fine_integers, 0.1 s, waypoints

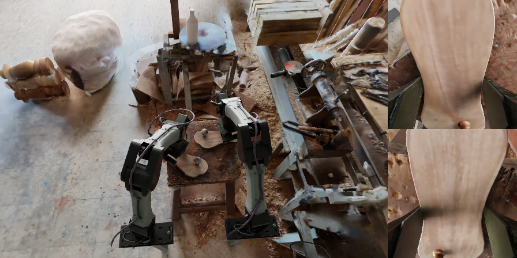R 424 -154 19, 3 -23 -97, -99 -15 0, 75. L 322 81 20, 11 20 -97, 83 -56 -2, 74. Camera -118 26 952, 54 -3 -84, -6 -100 0
42438,-15441,1882,22600,-19405,2620,7495,32208,8135,2043,-26548,-14047,-2809,7391

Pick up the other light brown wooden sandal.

42321,-15773,1782,22449,-19427,2644,3464,32400,7742,1574,-26576,-14080,-2788,3318
